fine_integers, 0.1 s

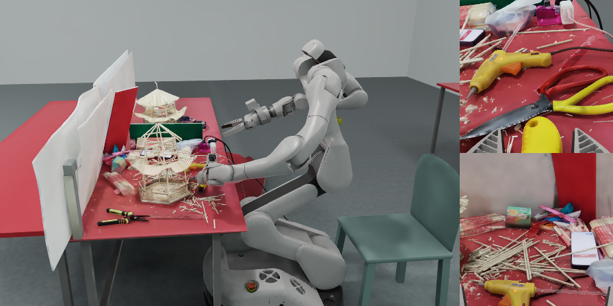R 356 -274 185, 93 -3 -36, -3 -100 2, 119. L 463 -62 23, 9 -89 -44, -99 -4 -14, 59. Camera 539 1788 822, -10 -93 -34, -99 10 0
35575,-27397,18492,25676,-181,17562,11899,46348,-6167,2291,15361,-16091,11001,5876

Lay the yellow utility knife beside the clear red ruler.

35575,-27397,18492,25676,-181,17562,11899,46253,-6458,2273,15265,-16074,11070,5747
